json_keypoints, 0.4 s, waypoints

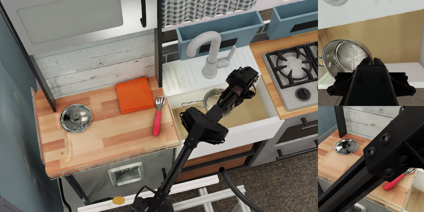R 289 -322 15, 1 13 -99, -15 -98 -13, 8. Camera -194 28 1100, 43 -11 -90, -24 -97 0
{"arm": {"points": [287.3, -336.5, 133.6, 290.9, -307.8, 16.3, 286.8, -335.2, 12.9]}}

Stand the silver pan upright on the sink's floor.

{"arm": {"points": [287.9, -335.9, 84.8, 291.0, -311.6, -33.1, 288.4, -331.3, -35.6]}}
